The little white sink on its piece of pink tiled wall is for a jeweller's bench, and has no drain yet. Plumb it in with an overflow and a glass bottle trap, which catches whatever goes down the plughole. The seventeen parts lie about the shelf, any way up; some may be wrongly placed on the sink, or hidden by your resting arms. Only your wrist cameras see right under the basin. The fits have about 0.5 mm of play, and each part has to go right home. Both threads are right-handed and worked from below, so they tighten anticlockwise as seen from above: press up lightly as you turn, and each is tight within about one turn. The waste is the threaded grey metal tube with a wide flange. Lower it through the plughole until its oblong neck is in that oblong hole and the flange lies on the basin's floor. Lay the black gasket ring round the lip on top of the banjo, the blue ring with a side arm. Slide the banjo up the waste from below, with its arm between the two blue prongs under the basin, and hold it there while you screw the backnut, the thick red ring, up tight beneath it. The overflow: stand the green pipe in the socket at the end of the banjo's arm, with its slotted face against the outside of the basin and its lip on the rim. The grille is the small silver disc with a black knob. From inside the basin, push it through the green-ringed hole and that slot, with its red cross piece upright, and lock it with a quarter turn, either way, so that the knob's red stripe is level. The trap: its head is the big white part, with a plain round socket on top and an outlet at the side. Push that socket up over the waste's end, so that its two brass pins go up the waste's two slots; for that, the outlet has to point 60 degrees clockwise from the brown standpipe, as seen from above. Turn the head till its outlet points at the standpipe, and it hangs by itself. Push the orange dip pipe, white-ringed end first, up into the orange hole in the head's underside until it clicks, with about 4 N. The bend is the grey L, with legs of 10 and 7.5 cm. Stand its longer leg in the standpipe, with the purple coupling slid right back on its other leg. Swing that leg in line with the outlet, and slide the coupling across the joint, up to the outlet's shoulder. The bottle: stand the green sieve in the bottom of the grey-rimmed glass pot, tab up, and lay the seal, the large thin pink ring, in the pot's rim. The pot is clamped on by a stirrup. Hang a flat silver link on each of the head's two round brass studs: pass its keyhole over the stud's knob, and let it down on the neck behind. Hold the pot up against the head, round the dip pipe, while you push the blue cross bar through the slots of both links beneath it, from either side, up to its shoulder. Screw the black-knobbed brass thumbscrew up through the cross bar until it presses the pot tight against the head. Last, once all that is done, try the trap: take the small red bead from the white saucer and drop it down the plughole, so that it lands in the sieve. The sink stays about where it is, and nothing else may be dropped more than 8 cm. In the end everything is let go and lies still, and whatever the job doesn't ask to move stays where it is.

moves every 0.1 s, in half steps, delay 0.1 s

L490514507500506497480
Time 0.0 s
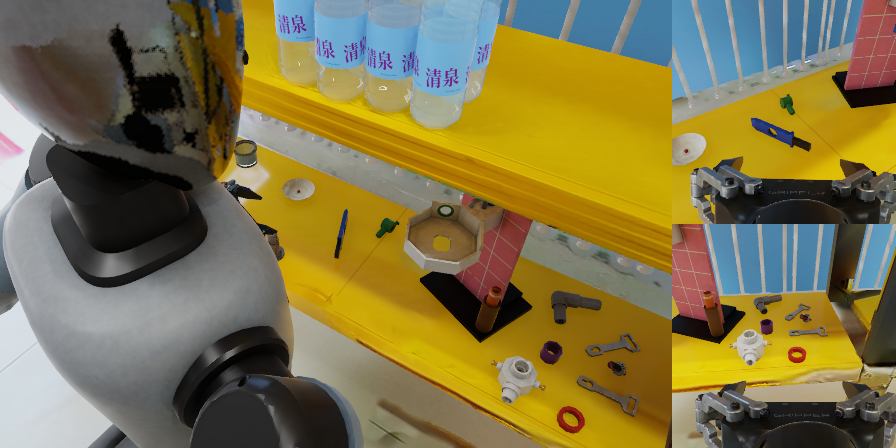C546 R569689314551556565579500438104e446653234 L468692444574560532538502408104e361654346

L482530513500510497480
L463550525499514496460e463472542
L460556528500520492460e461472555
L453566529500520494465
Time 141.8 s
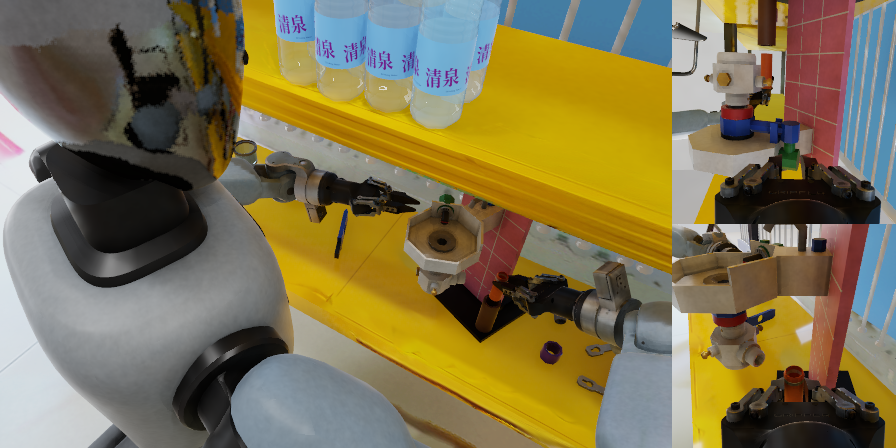C546 R575693403450550571582500557022e564643272 L539674432589486457543501590021e392659431

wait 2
R480506483503504503490 L496494490489498500500
R465510467507508507490 L494488480475494500500
R445522450511512511490 L490490473462490501500
R434522447517516511490 L487488470455488500500
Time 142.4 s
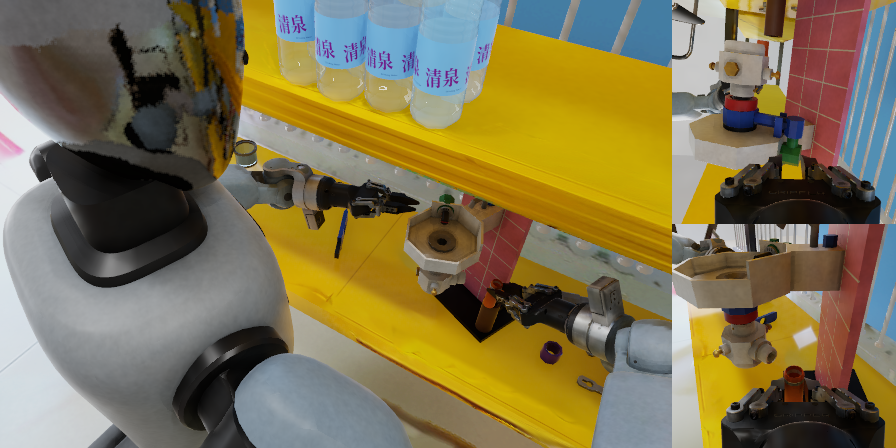C546 R570695398453544577586501552022e560645262 L539672430591479464539517591021e389660427

R417532444524522516490 L487496473450488501500
R408534447530528521490 L487502476449488502500
R417544470534532526490e410550431 L487508484452488502500
R434544495535534527490e407572468 L489512486453488504500
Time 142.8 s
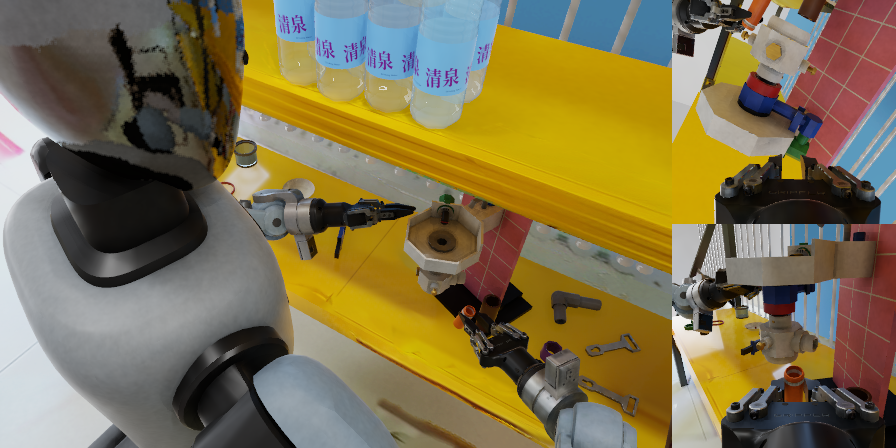C546 R555701389466520592594503534022e546651246 L536672426594470483531549582021e383663419

R462536527534532526504 L490522490453490507500
R487536541530530521500 L489526489452492505500
R507524544523524514490 L490536490449492505505
R510522538514516511490 L490544487446492508505
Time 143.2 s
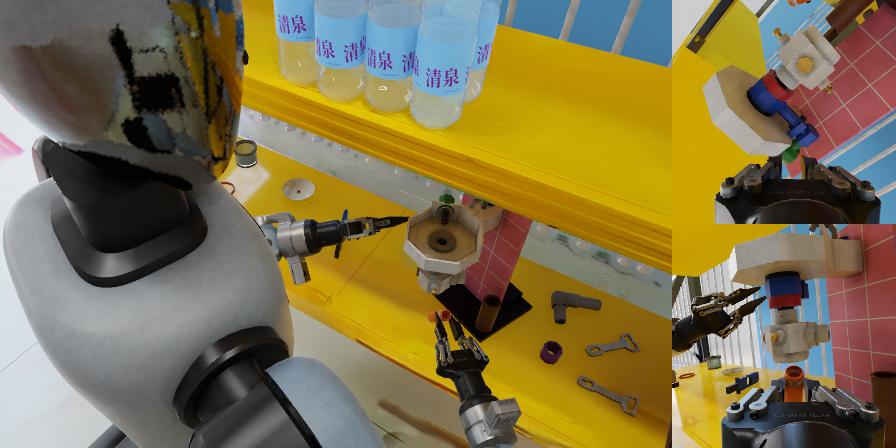C546 R549707396484495599598513516022e533665248 L535677425596471501523576561022e379666410

R513510521507510504490 L492560483438492511508
R508504506e479516507 L493570476429494511505
R507500499e482512501 L496582465424496511507
L497586460422498512505
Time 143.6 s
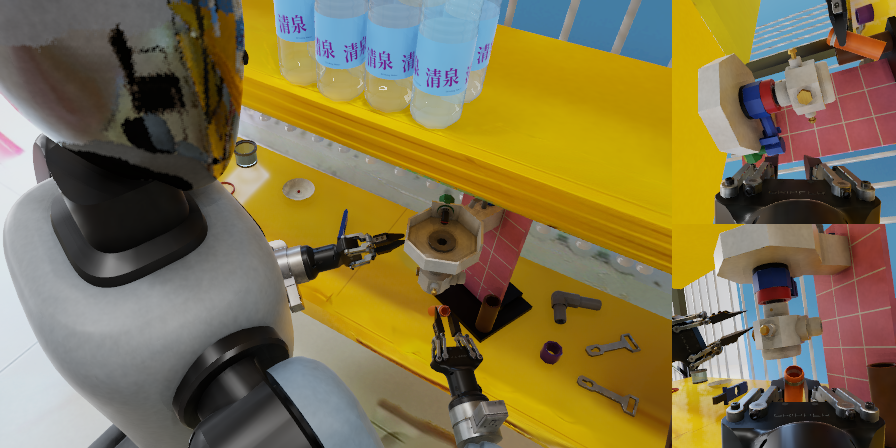C546 R550708399489491599598514513022e529670252 L533691422597483518514598517030e377669399

L502584453419500512508
L506580449419502509506
L513568442422504507505
L515562441422504507500
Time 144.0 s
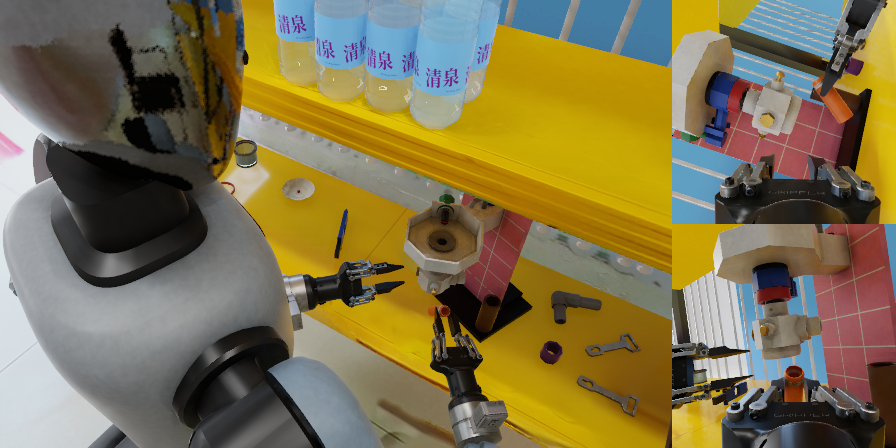C546 R550708399489491599598514513022e527671252 L535708412598503521506590458038e377672390

R500500500500500500504e483510503 L516546448431506504500
R500500500500500500490e482512501 L517530452441506502500e511510486
R500500500501500501493 L516518468456504501500
R500500500500500500493 L516508473466504500500
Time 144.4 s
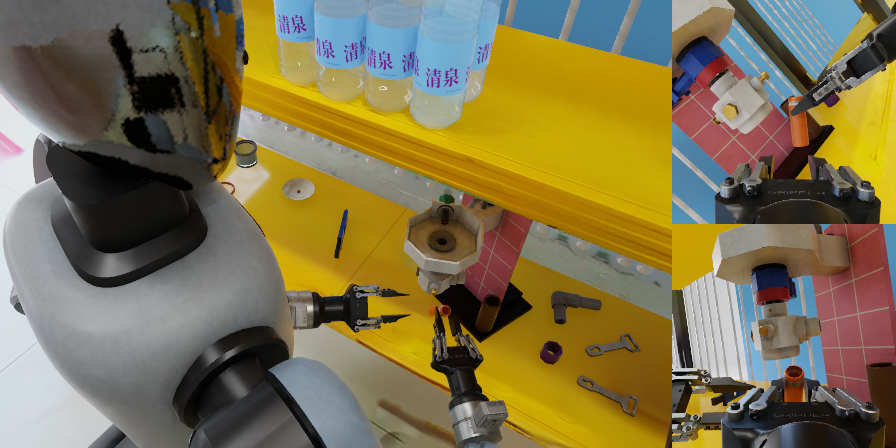C546 R551708399489491599598514512022e526672252 L538715403598513514502563422039e379674385

R500500500500500500493 L509504486483502500500
L503500497
hold
hold
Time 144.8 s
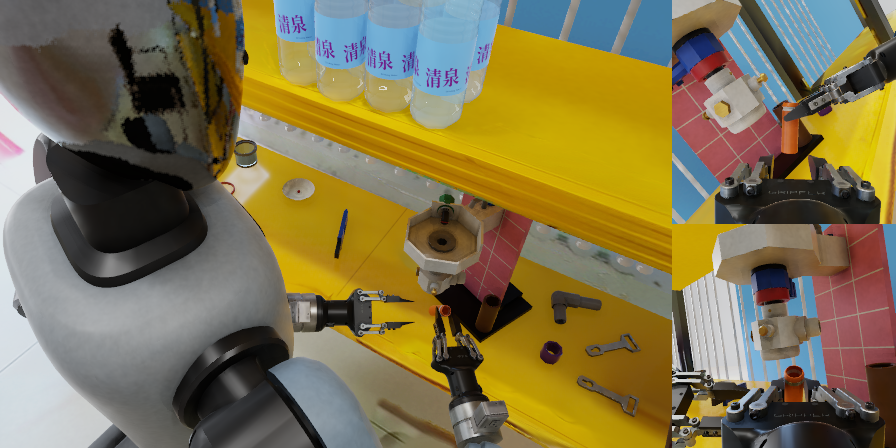C546 R551708399489491599598514512022e526672252 L539716401598514512502557418039e380675384

hold
hold
L520504503
L535504504
L540504503
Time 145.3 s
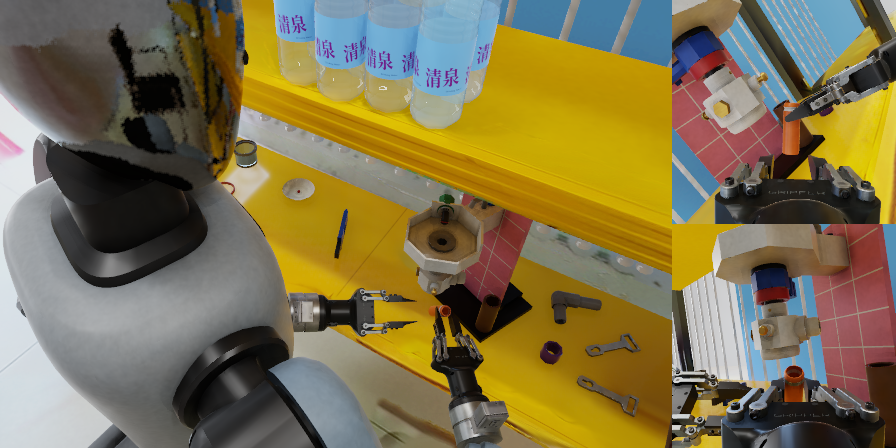C546 R551708399489491599598514512022e525672252 L543716402598514512502557418039e382677384

L530506502
L524506502500502500496
L518506502
L516504502
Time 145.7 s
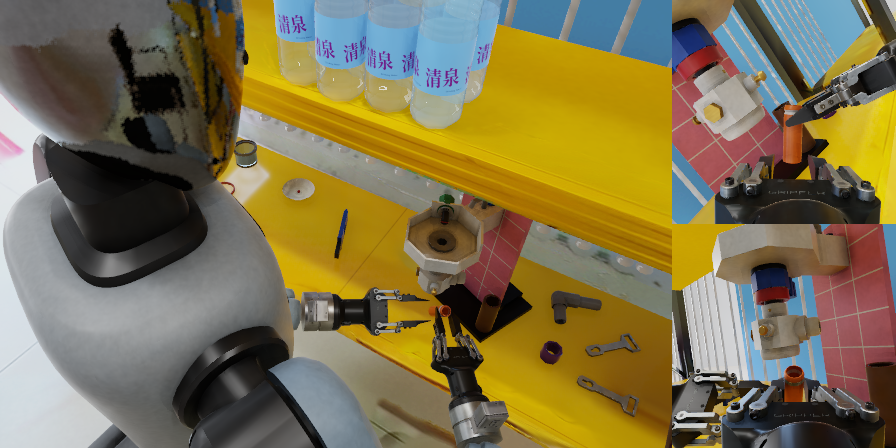C546 R551708399489491599598514513022e525672252 L548716403598513511502557418036e387679385

L513504499
L513504499
L507504499
L507504499501500501493
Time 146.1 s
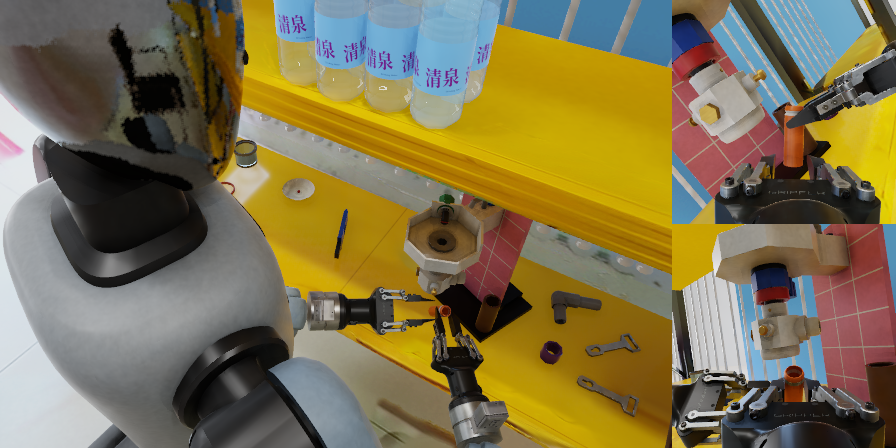C546 R551708399489491599598514513022e525672252 L550716403599513511502557418035e390680385

L510506499500500503493
L509504497499500501495
L504502499500500500484
L499504499500500500485
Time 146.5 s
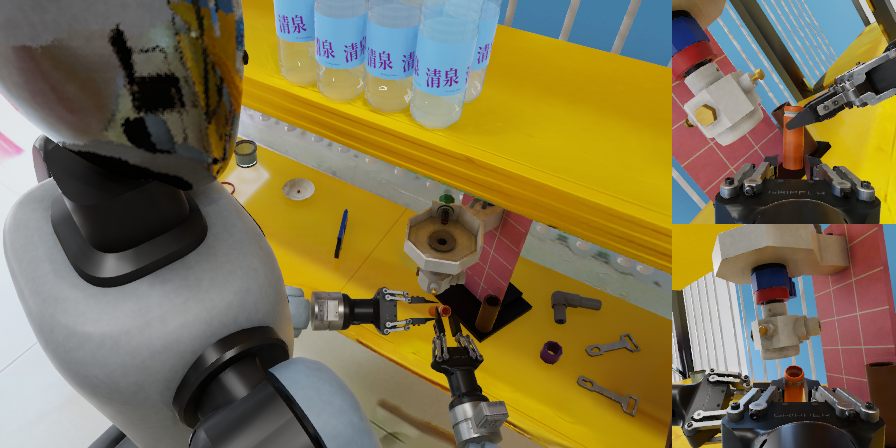C546 R551708399489491599598514513022e525672252 L552717403598514511501557418025e391681385

L499502499500500500489
L500500500500500500493
L500500500500500500493
L500500500500500500493
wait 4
R500500500500500500514
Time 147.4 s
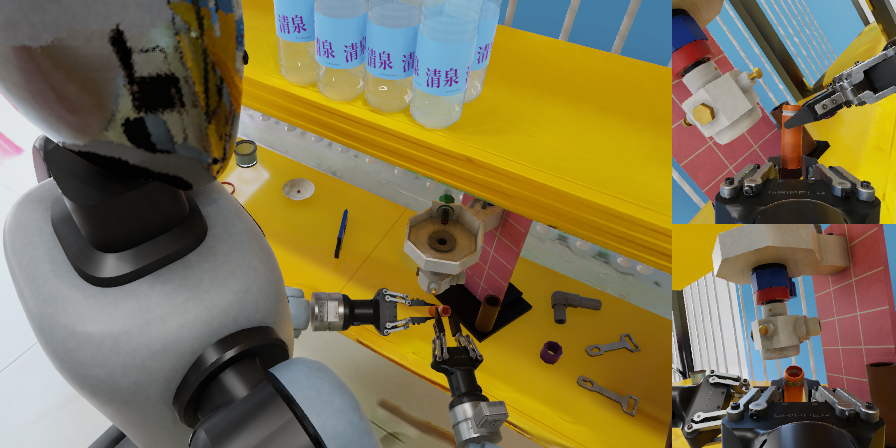C546 R551708399489491599598514513022e525672252 L552717403598514511501557418022e391681385

R500500500500500500513
R500500500500500500510
hold
hold
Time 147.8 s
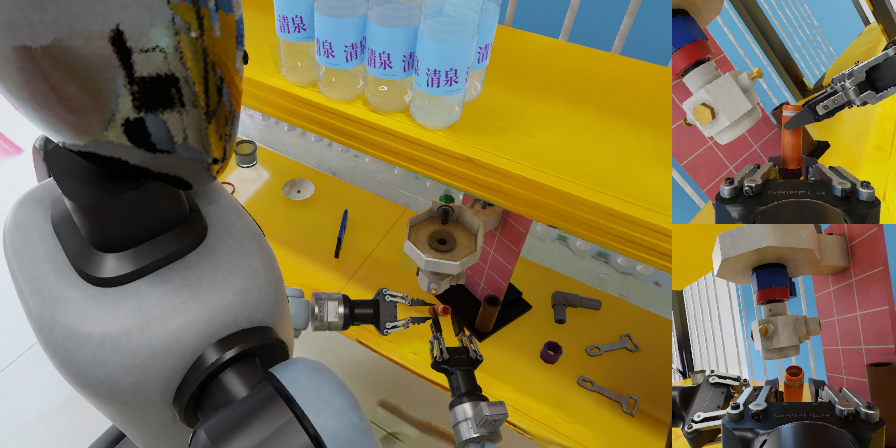C546 R551708399489491599598514513033e525671251 L552717403598514511501557418022e391681385

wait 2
R503502472
R507506442
R519510425496502499500
R525506425
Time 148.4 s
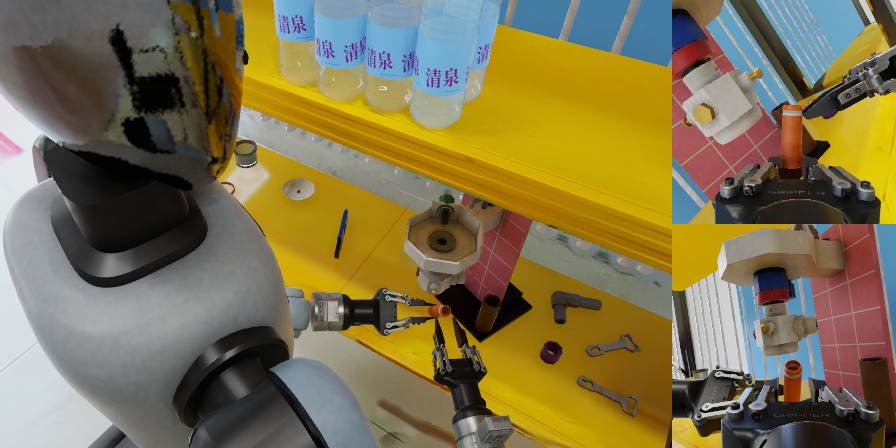C546 R552710389489492599598515512034e525669247 L552717403598514511501557418022e391681385

R550504462490504496500e492488477 L499508499484502498490
R576510498482508496500e501498499 L499516496469502494490
R606504525479514496500 L496518507458500488490
R620508539472516494500 L494516511449500486490
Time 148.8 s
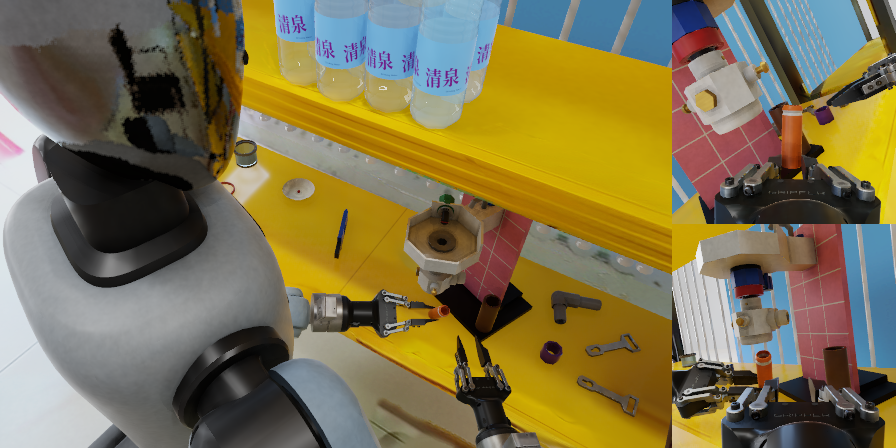C546 R566713386494505600599514505034e527666245 L551719401599510507502539408022e392681384

R631508545470516493505 L491510523452498486490
R631506545470516493505 L491502528456496484490
R627512543470516493506 L493498530466494486490
R621510546472514494500e543506567 L493496530475494489490
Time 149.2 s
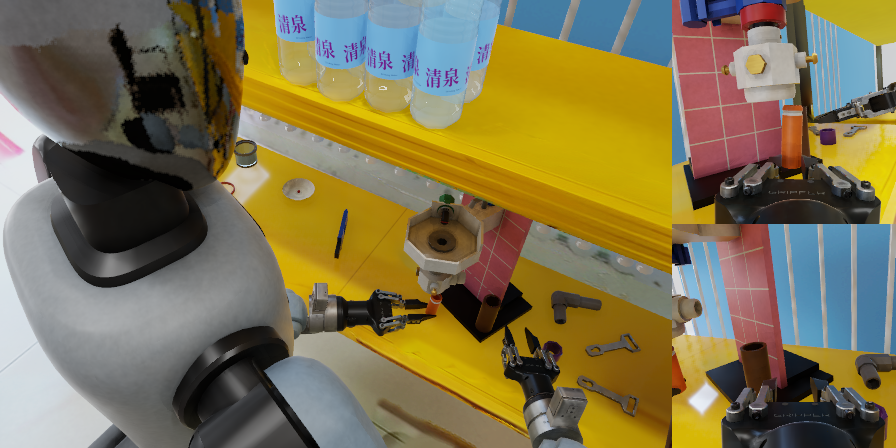C546 R593717395507528596599509490039e537665253 L550719405600501507507507400021e393682383

R609510539473514496500e538506570 L497498517486496494490e501500510
R600506533479514496500 L499500507e500498514
R576506523483510497500 L500500500
R556508517487508498500
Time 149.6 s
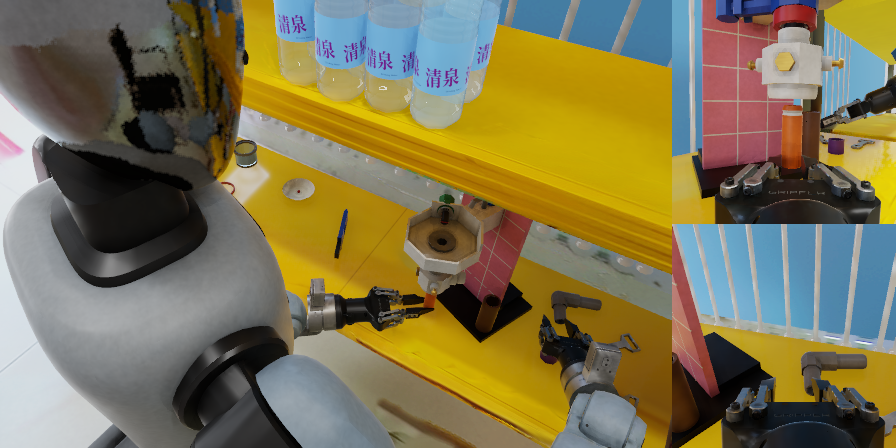C546 R612719401516544589598505481040e544665264 L549719407600499508508500400021e394682384

R531504509493504499500
R510500504
hold
hold
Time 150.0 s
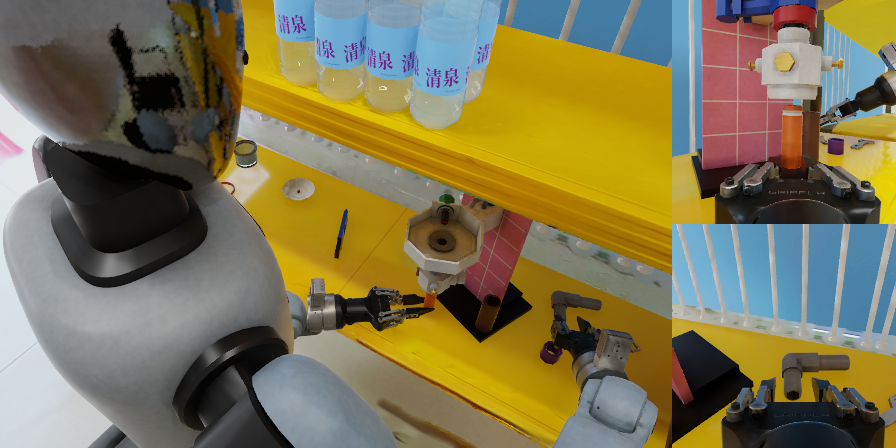C546 R616720402517547587598504479040e546665268 L550719408600499508508500400021e393682384

hold
L499496501
L499494501501500499490
L499492501
L499494499
L499492499
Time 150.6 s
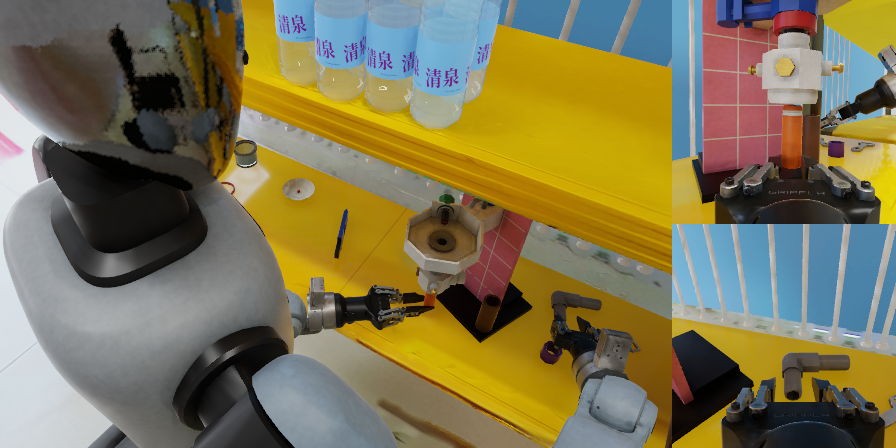C546 R616720402517547587598504479040e546665268 L550717408600498508508501400021e393682384

L500494500
L499492501
L499488501
L499484501
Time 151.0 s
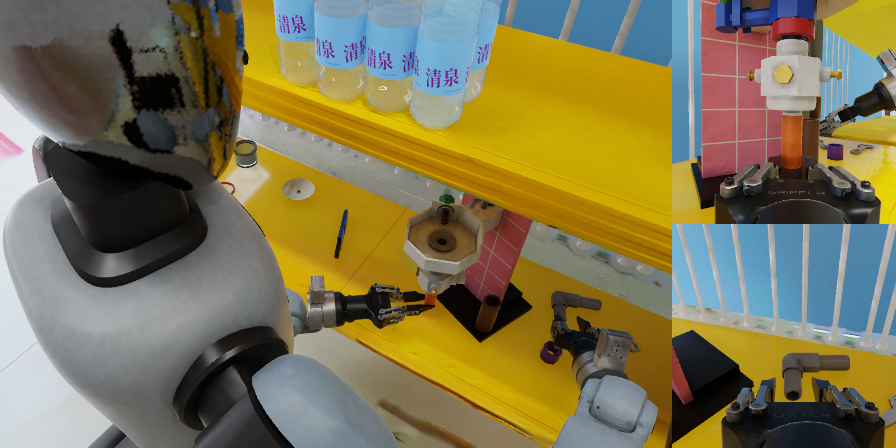C546 R616720402517547587598503479040e546665268 L550715408600498508508501400021e392682384

L499480501
L499478501
L499478501
L499478501
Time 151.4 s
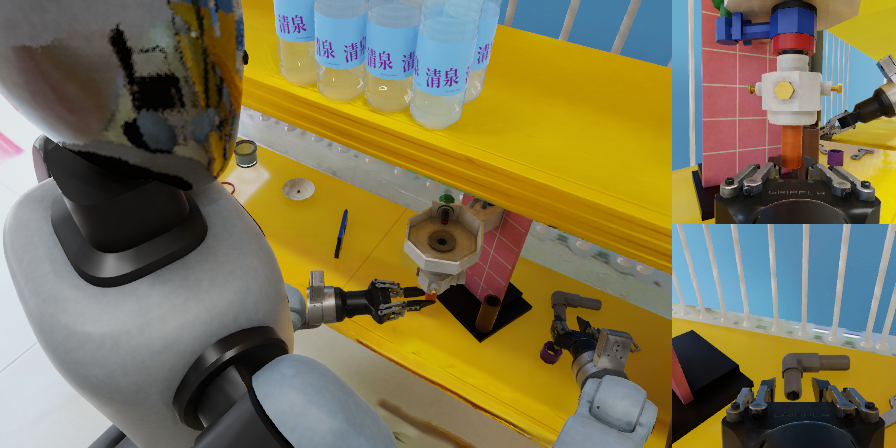C546 R616720402517547587598503479040e546665268 L550711408600498508508501400021e391681385

L499480501
L500484500
L500486500
L499488501
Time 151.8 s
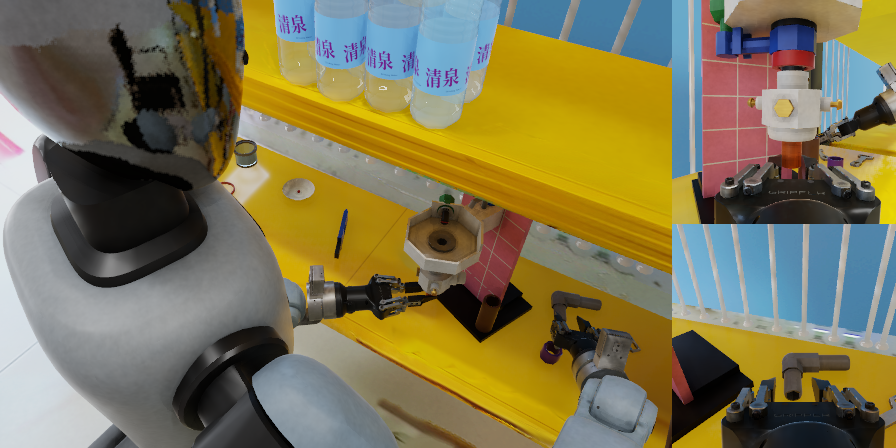C546 R616720402517547587598503479040e546665268 L550708408600498508508501400021e390681385

L499490501
L499490501
L499488501
L499488501
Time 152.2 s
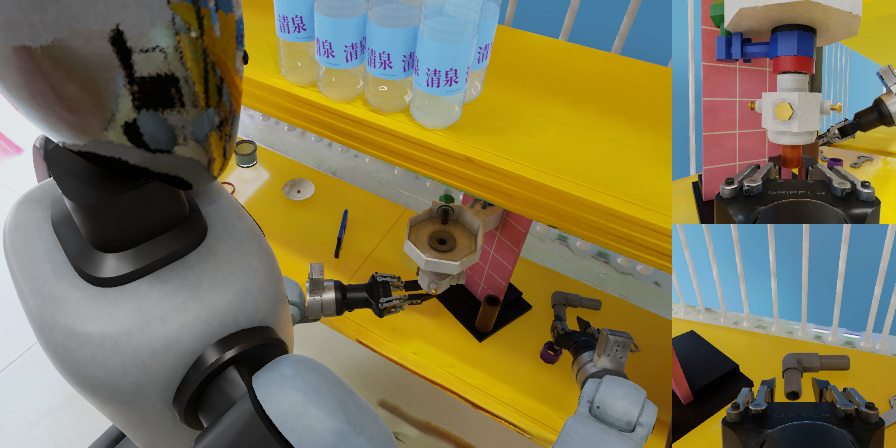C546 R616720402517547587598503479040e546665268 L549707408600499508508501400021e389680385

L500488500
L500494500
L500494500
L500494500
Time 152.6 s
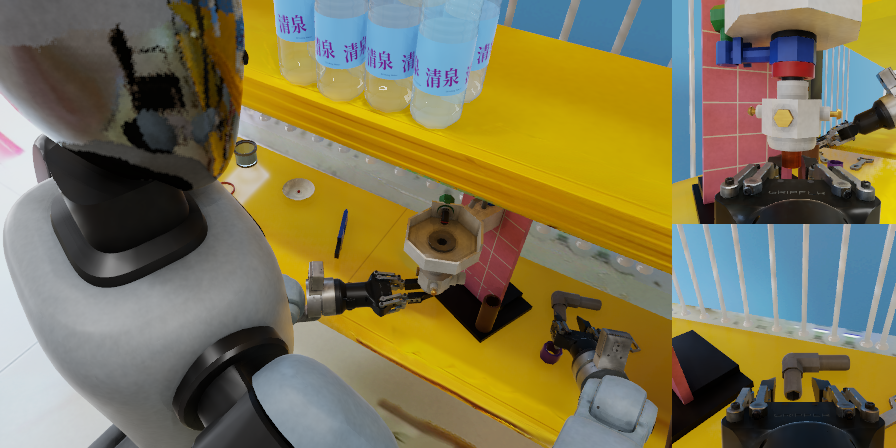C546 R616720402517547587598503479040e546665268 L549706408600498508508501400021e389680385

L500496500
L499498501
L499500501
L500502500
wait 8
R504524518 L500500500500500500514
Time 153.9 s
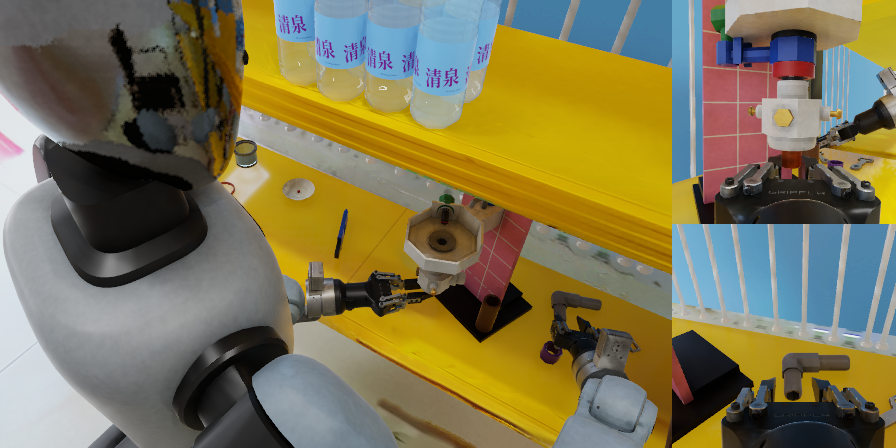C546 R616720402517547587598503479040e546665270 L549706408600498508508501400021e389680385

R508546537 L500500500500500500513
R504536527 L501500501500500500510
R506526514 L480502500
R510522516 L459502498
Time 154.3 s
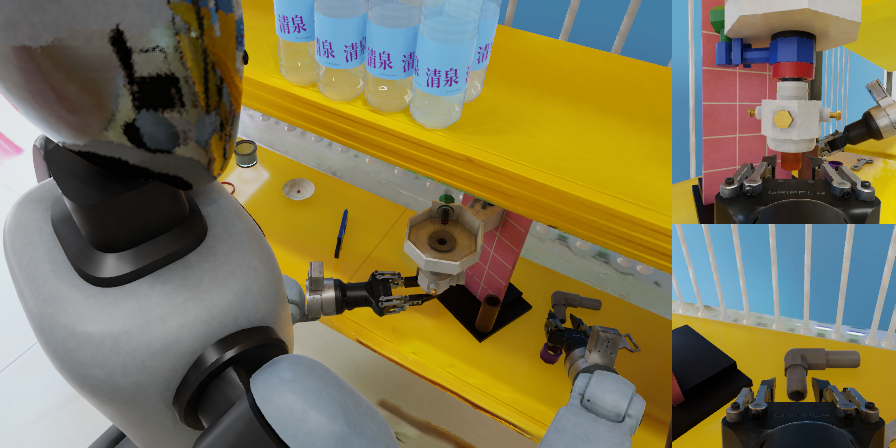C546 R617727407518547587598503478040e547666276 L548705408600497508508501400033e387679385

R503520520500498500490 L442506495
R503514511500498500490 L441502494
R506506503500500500493 L462502495
R500502500500500500481 L486502497
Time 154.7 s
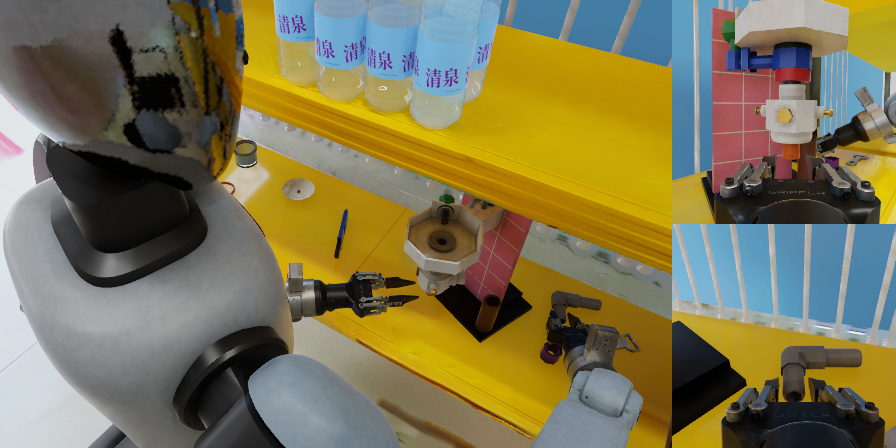C546 R618729411517547587598503479032e547667280 L538706407600498508508501400033e381676385

R499500501500500500482
R500500500500500500488
R499500499500500500491
R499500499500500500491
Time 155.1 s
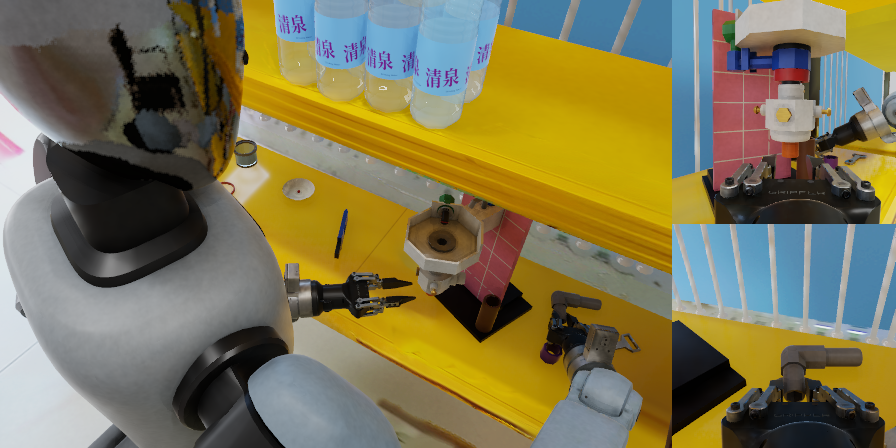C546 R617729411517547587598503479024e547667280 L538706407600498508508501400033e380675384

R500500500500500500491
R501482499
R501468499
R501470501
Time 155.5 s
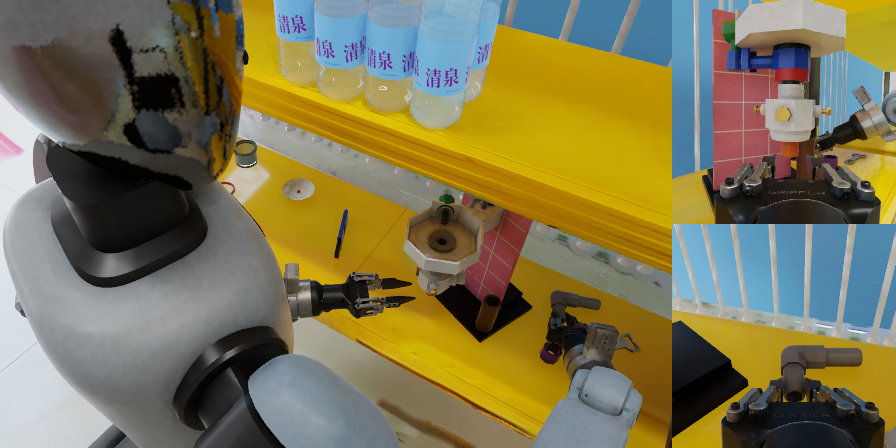C546 R617727410517547587598503479024e547666279 L538706407600498508508501400033e380675384

R500474503
R500476500
R503474500
R503480500
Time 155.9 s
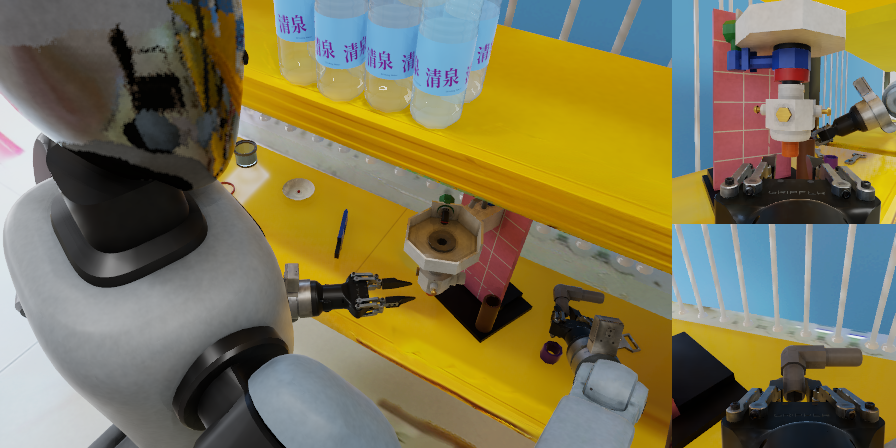C546 R617723411517547587598503479024e548666277 L538706407600498508508501400033e380675385

R500482500
R501484499
R501484499
R501486499
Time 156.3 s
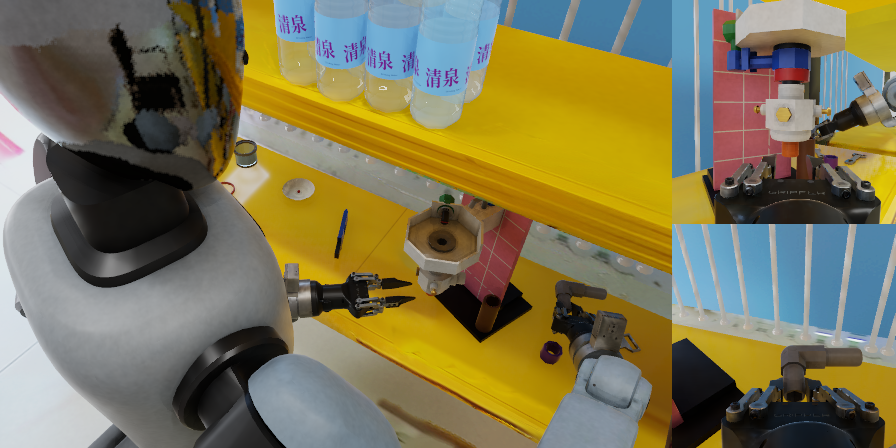C546 R617720411517547587598503479024e548665276 L538706407600498508508501400033e380675385

R503488500
R503492500
R503494500
R503494500
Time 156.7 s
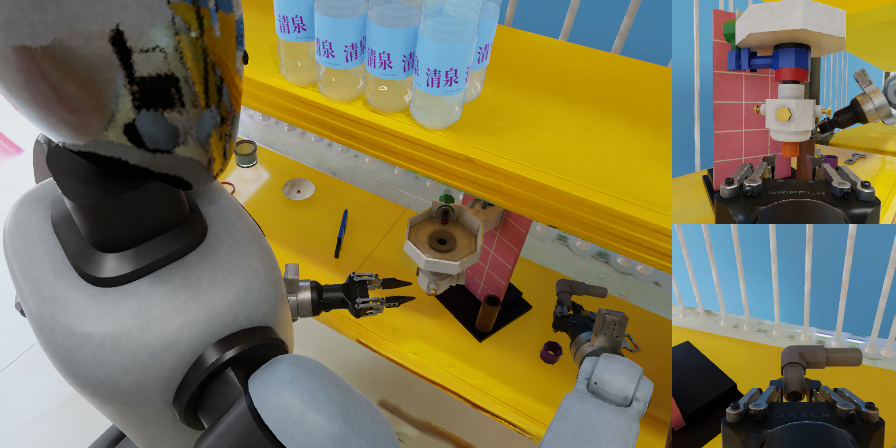C546 R617719411517547587598503479024e548665276 L538706407600498508508501400033e380675385

R503496500
hold
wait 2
R486486486507500504490
R468474473514500509490
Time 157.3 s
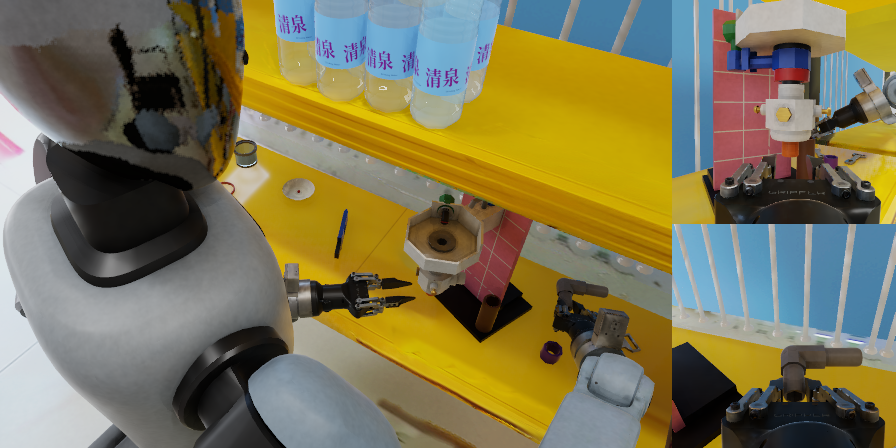C546 R617717410517545588598505479024e547665273 L538706407600498508508501400033e380675385

R444464457523500514490
R424452451530500519490
R411442444537502526490
R404434443541504530490
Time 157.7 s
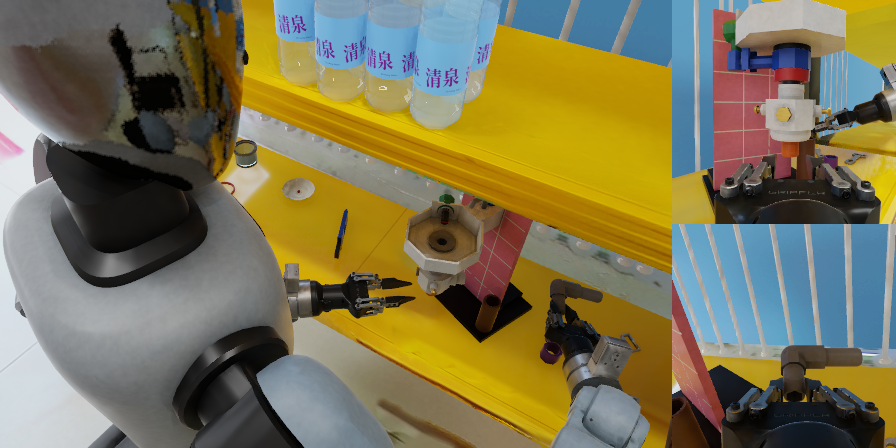C546 R604706400513527595595523480024e537668260 L538706407600498508508501400033e380675385

R400434447544510538490e393530431
R399434451546514544490e376534445
R401438465546518550490
R410444474543520555490
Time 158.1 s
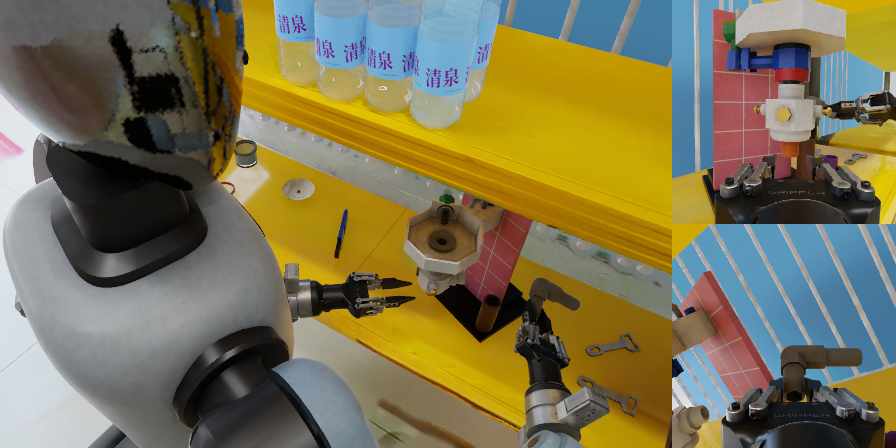C546 R586693390520500598580558484024e515673249 L538706407600498508508501400033e380675385

R421450491539522560490
R431458501536524562490
R442468518532524564490e365530540
R453478529526522564490e379524551
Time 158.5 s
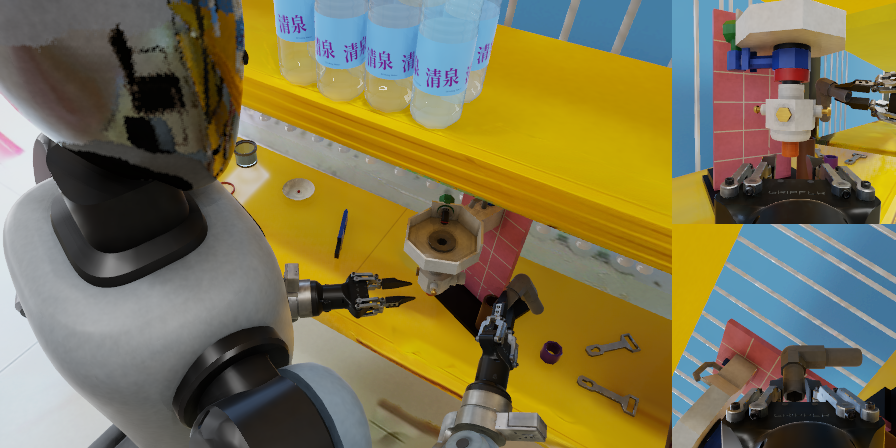C546 R573685390541489591543590491024e490679250 L538706407600498508508501400033e380675385

R466484534519520557490
R474490537515516550490
R484496530510512538490e484508524
R491500523505508528490e514504506
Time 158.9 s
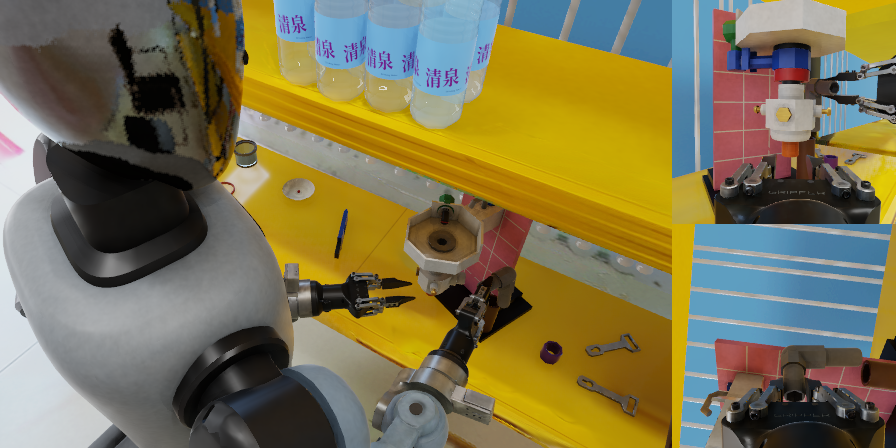C546 R569684397555498583506600499024e475682259 L538706407600498508508501400033e380675385

R493498516504502513490
R494494508
hold
hold
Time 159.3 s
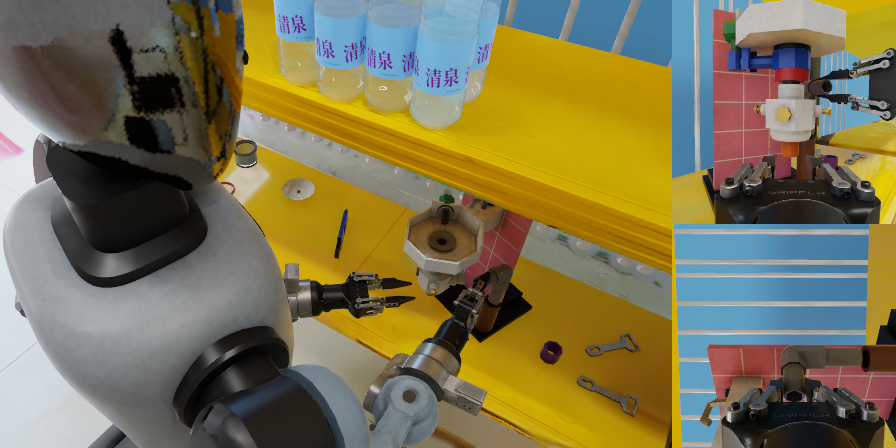C546 R568684398556500583500600500024e477683259 L538706407600498508508501400033e380675385

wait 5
R499508501
R497516503
R497524503e535498482
R499526501e545496475
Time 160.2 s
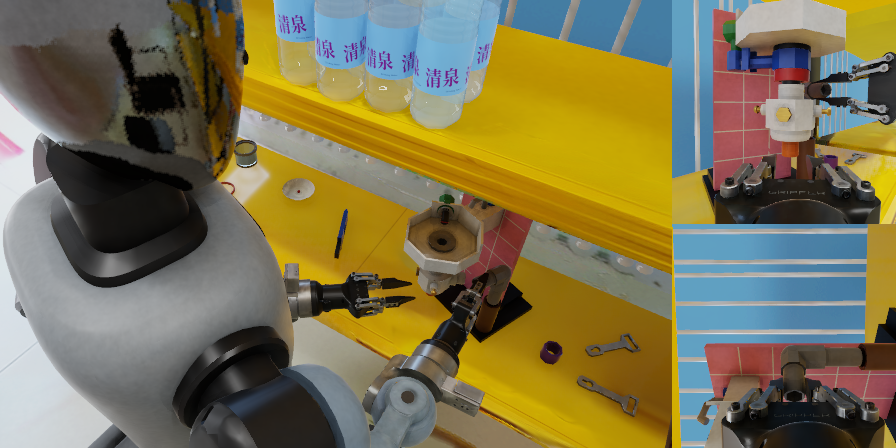C546 R568686399556499583499600501024e478683259 L538706407600498508508501400033e380675385

R499518501
R499518501
R500518500
R500518500e528496486
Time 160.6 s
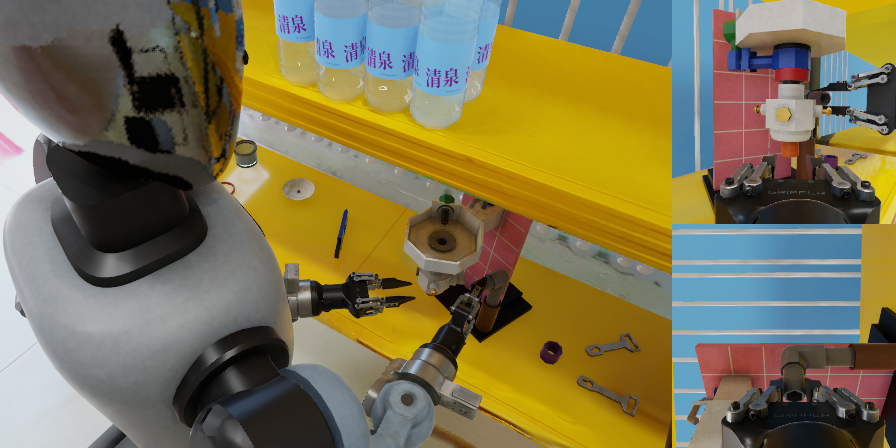C546 R568690399556499583500600501024e483682256 L538706407600498508508501400033e380675385

R500516500e534496483
R499512501
R500512500
R501512499
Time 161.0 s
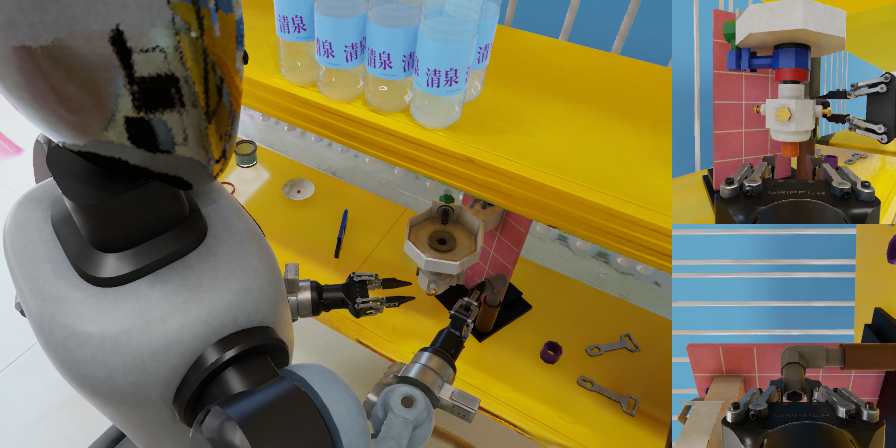C546 R568692399556499583500600501024e486682255 L538706407600498508508501400033e380675385

R500510500
R500506500e516496493
Re517496492
hold
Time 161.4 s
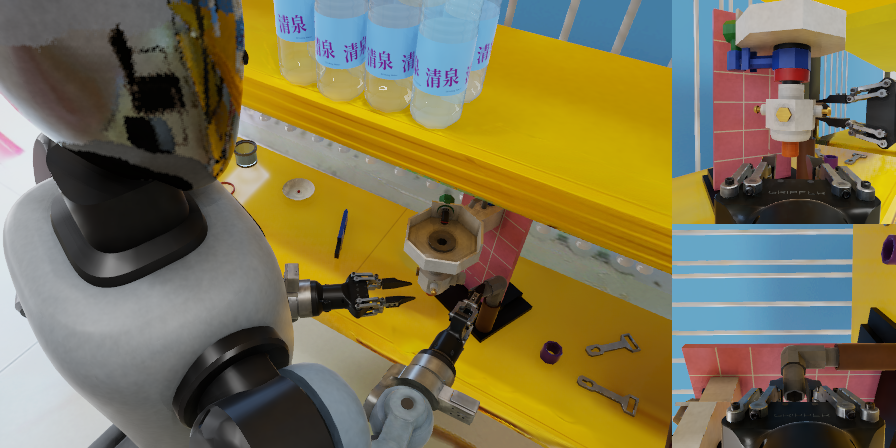C546 R568693399556500583500600501024e488682255 L538706407600498508508501400033e380675385

hold
hold
hold
R499500499499500501514
R499500499499500501511
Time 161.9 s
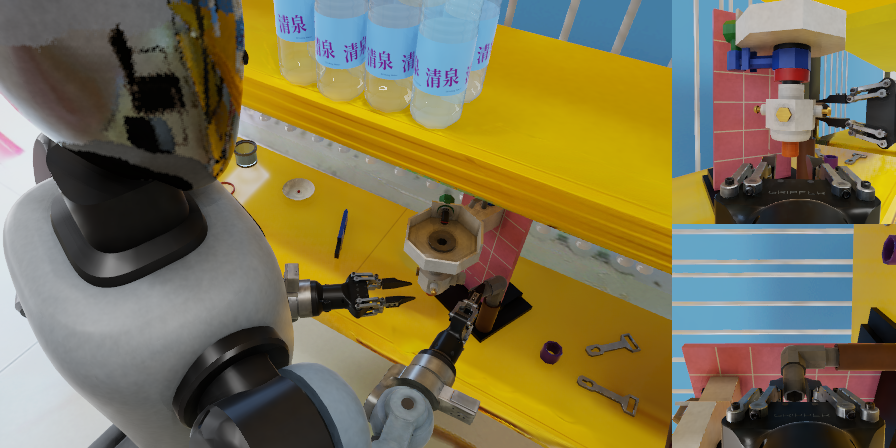C546 R568693399556500583500600500025e488682254 L538706407600498508508501400033e380675385

R500500500500500500508
R501504499
hold
hold
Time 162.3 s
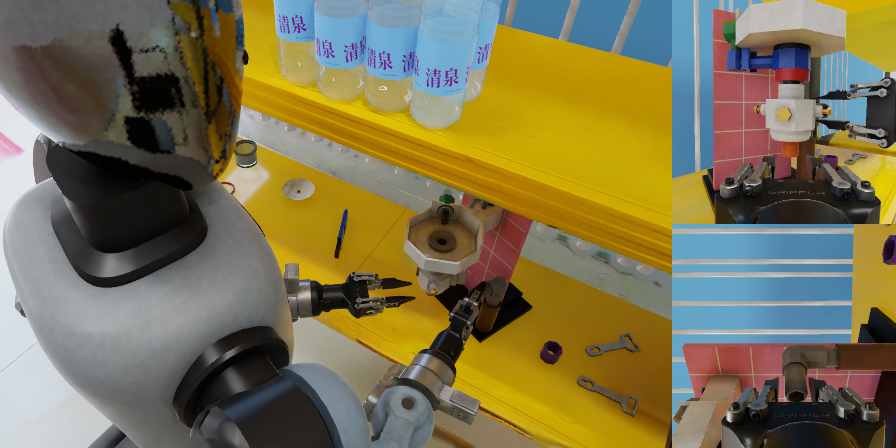C546 R568693399556500583500600500034e488681253 L538706407600498508508501400033e380675385

hold
R486500480
R473502459
R476508450493498493500
R489510455489496486500
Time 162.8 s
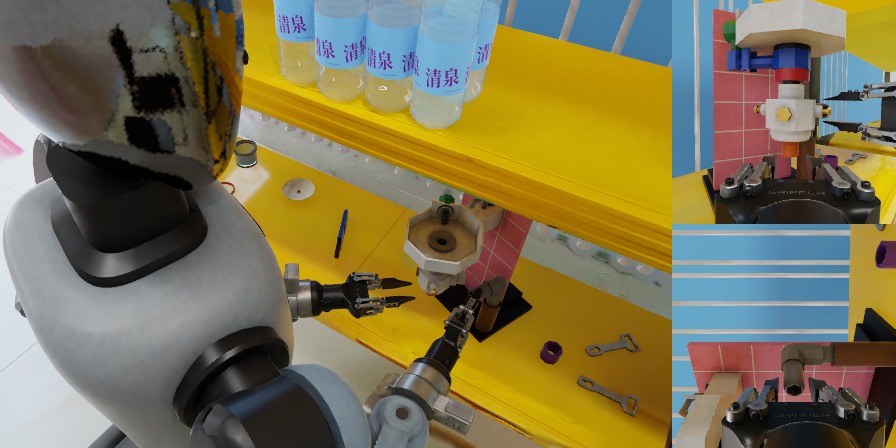C546 R564694393555501583501600498034e489678248 L538706407600498508508501400033e380675385

R524522465479490467500
R551536475468484450500
R577546478458482440505
R581550479455480435505e588480489
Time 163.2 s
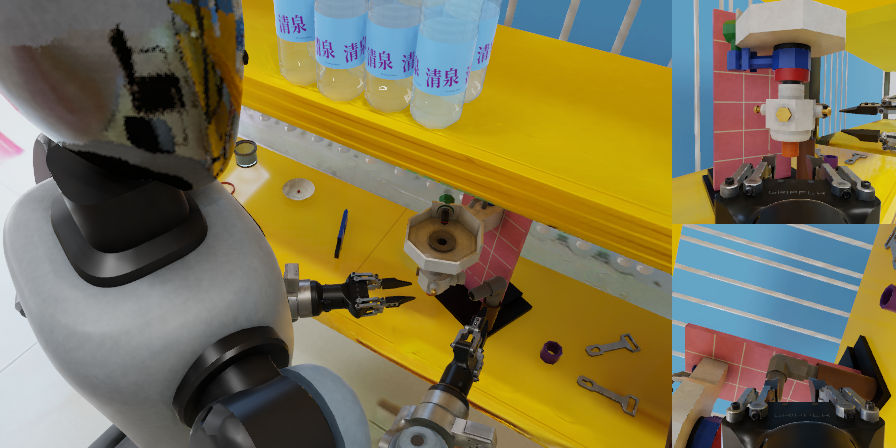C546 R572700387547503588535591479035e499673242 L538706407600498508508501400033e380675385

R584552479452478432510e583478496
R586556477452480432508
R586552477454480433511
R582554478454480433508
